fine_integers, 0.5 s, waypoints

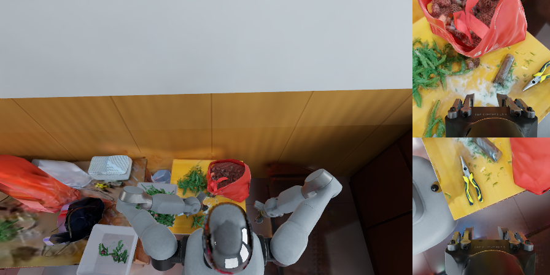R 273 -259 118, 8 15 -98, 90 -43 0, 48. L 361 86 134, 31 -23 -92, -67 -74 -4, 44. Camera -115 40 1658, 56 2 -83, -1 -100 -3
27316,-25867,11805,-25717,-16283,-2268,4830,36125,8621,13437,27755,-10892,5757,4420

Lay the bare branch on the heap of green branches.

27312,-25876,11788,-25707,-16297,-2258,4800,29436,12824,6214,28085,-11498,4542,5140
